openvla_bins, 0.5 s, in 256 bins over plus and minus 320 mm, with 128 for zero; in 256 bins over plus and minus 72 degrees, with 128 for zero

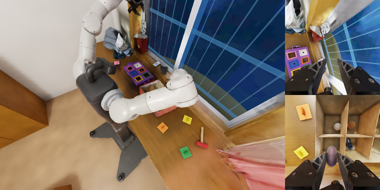R 257 18 914, 1 57 82, -50 -71 50, 27. L -8 -672 857, 48 2 87, 76 -50 -41, 32. Camera 913, 0 -58 -82

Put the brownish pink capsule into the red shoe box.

129 135 136 128 128 128 0 128 128 128 128 128 128 97
